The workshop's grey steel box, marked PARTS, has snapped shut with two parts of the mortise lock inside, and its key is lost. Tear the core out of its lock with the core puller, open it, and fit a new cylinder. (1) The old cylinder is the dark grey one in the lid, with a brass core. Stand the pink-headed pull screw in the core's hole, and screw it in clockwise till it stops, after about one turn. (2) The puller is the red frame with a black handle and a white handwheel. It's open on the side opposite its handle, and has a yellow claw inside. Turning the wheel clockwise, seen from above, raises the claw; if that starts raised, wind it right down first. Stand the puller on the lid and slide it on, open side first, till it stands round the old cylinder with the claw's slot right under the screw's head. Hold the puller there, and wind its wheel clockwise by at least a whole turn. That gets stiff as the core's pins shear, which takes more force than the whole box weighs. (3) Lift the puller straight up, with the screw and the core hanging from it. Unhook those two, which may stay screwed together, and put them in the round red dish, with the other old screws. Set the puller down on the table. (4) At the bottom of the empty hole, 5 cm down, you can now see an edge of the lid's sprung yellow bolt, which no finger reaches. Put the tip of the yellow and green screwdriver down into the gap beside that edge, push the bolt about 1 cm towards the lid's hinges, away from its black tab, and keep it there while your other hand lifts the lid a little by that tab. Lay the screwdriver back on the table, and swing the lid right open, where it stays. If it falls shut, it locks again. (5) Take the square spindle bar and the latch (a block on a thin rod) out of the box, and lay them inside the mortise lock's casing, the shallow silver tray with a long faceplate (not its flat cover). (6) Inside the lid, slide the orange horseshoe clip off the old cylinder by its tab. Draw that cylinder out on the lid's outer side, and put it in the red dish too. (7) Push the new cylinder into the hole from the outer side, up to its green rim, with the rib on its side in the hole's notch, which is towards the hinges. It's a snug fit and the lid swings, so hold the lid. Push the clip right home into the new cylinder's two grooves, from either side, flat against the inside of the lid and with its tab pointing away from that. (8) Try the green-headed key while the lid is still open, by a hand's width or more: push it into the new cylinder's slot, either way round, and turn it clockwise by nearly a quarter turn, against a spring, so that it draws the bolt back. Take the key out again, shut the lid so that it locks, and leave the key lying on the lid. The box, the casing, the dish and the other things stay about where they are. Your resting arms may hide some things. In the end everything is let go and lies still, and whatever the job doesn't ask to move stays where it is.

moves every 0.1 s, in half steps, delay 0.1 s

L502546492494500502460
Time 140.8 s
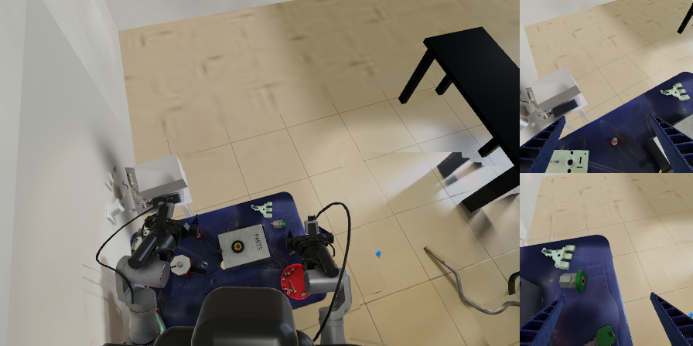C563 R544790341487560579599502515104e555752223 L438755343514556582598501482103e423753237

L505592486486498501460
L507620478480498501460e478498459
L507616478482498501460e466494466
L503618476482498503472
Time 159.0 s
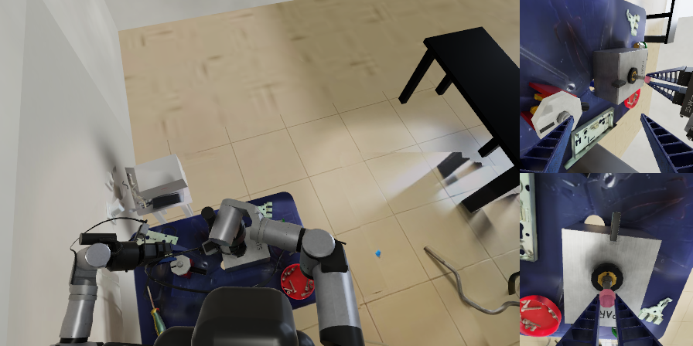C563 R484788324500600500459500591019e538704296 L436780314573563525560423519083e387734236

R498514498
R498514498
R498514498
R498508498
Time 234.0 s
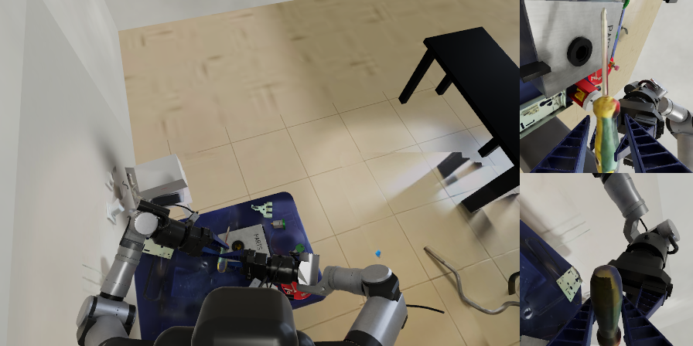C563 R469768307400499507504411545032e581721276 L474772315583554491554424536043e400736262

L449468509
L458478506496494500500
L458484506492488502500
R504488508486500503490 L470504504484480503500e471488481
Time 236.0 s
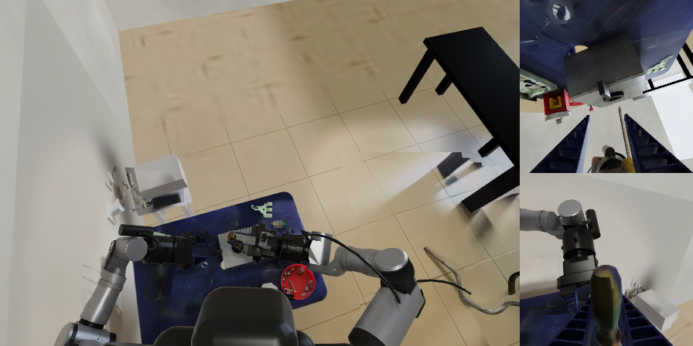C563 R477752322401499517517490598032e586702282 L459787319571569516498479598043e391736245

R506498508492500502490 L502514496488488501500
R506502508492502502490e504508494 L500518498486484501500
R504502508492502500490e506508492 L500518498486484503500e510512491
R504498508 L502510496492490502500
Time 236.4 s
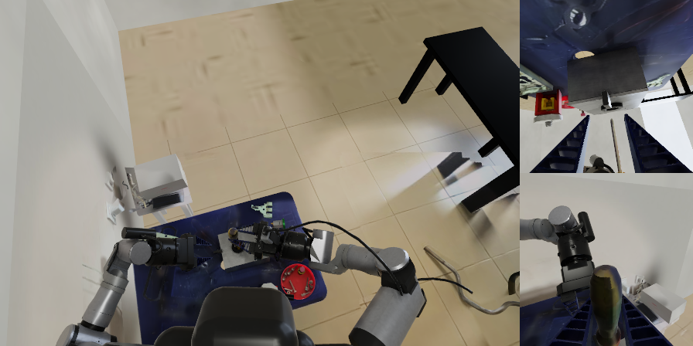C563 R478752323401500517517498599032e586701283 L459790319568571517488488599043e391737244

R502498506 L502506500494492500500
R502502504 L498512500490488501500
R502504504 L498514500488486503500
R500506504 L500514498490488503500
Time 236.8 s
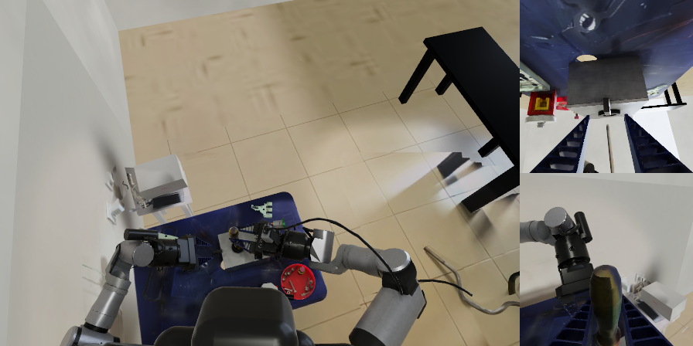C563 R478753324402500518518500598032e587702282 L459792319565574517479496598043e393739243

R502504504 L502510498492492502500
Re504510494 L502506496
Re504508492 L502502498
R504498506
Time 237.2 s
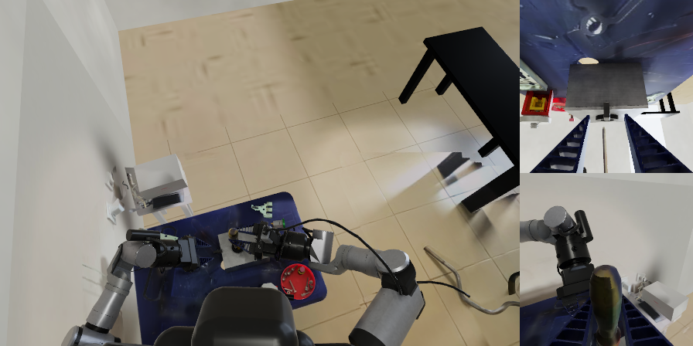C563 R478754323401500517517500599032e587703282 L459794319564575517474500597043e393739243

R502498506
R502498504
R502498504
R502498504
R502498504
R502498504
R502498504
R502496504
R502496504
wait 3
R500502502502500502490 L502504500500500500480
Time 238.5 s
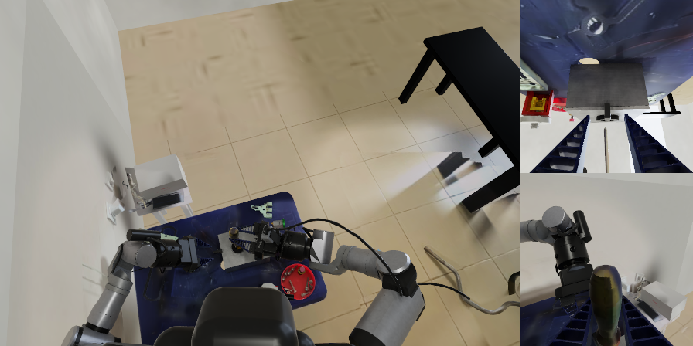C563 R478754324402500518518500598032e587704281 L459794319564575517474500597043e393739243

R502504500504500502490 L506508500500500500480
R502508498 L506508502502500500488
R502508498504500502490 L506506502
R500510498 L506508502
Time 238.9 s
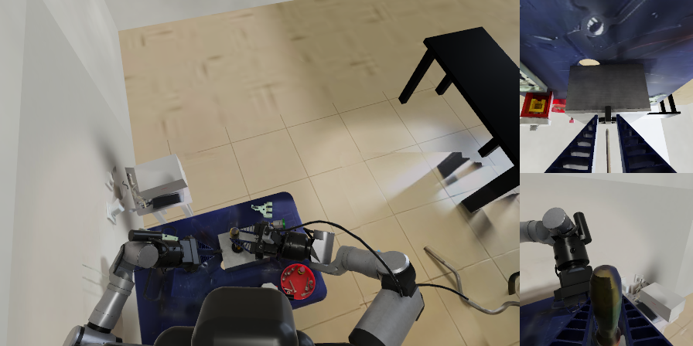C563 R479755324402499518518498598032e587705281 L460795319563575517474500597024e394740243

R500510500 L504508500
R500510500 L504506502
R498512498 L504506504
R498514498 L506506502
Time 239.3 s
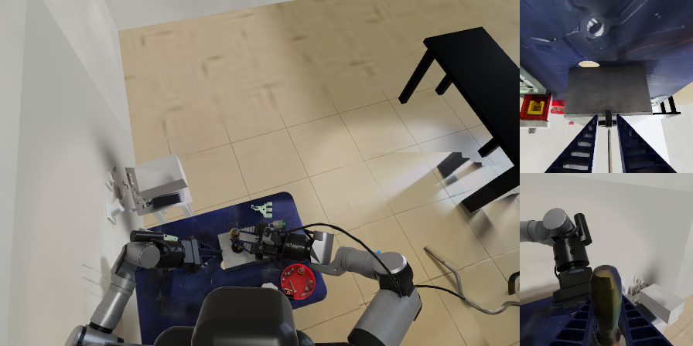C563 R479756324402498518518497598032e586707281 L461797319563575517474500597024e395740243

R500514498 L506506502
R500516498 L506508502
R500516498 L504508504
R500516498 L504506502
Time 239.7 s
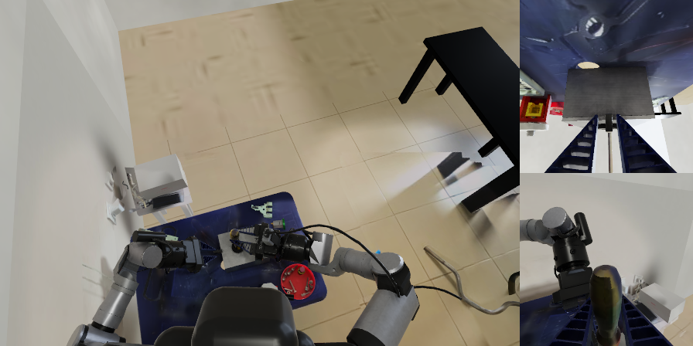C563 R478758324402498518518497598032e585708281 L462798319563575517474500597024e396741243

R500516498 L506506502
R500518498 L506506502500498498500
R500516498 L504504502
R500516498
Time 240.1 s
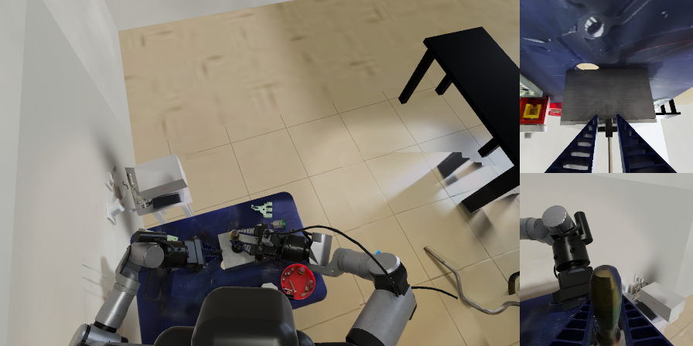C563 R478761324402497518518497598032e584710281 L463800320564575518474500596024e397741244

R500516498
R500518496
R500518496
R500516498
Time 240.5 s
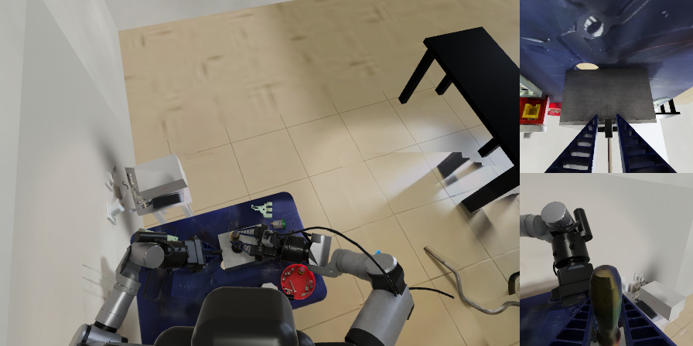C563 R478763324402498518518497598032e582712281 L463800320564575518473500596024e397741244

R500516498
R500516498
R500516496
R500516498
